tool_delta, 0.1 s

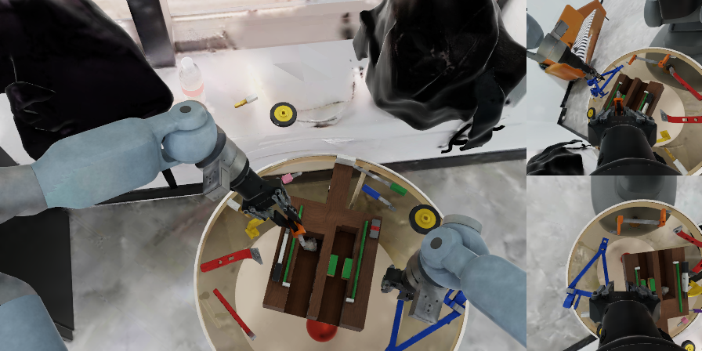R 256 1061 206, -10 100 1, -93 -10 37, 31. L 63 990 328, 64 70 -31, -77 58 -27, 20. Camera 1232, 0 92 40, 100 0 0

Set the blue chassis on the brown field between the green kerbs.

R503487508509499495499 L500500500500500500480
